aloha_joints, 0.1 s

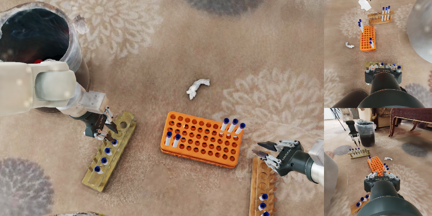R joints -50 48 1 84 8 -14 -49, 451 -159 207, 28 65 -71, 92 -39 0, 24. L joints -1 -34 75 -86 -24 13 35, 383 220 153, 1 -35 -93, -100 -1 -1, 24. Camera 87 -15 1212, 36 12 -92, 31 -95 0
[-0.014, -0.594, 1.315, -1.508, -0.422, 0.233, 0.606, 0.24, -0.881, 0.841, 0.026, 1.465, 0.141, -0.239, -0.862, 0.24]

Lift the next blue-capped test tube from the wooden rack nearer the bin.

[-0.013, -0.584, 1.322, -1.509, -0.410, 0.224, 0.606, 0.25, -0.881, 0.841, 0.026, 1.465, 0.141, -0.239, -0.862, 0.25]
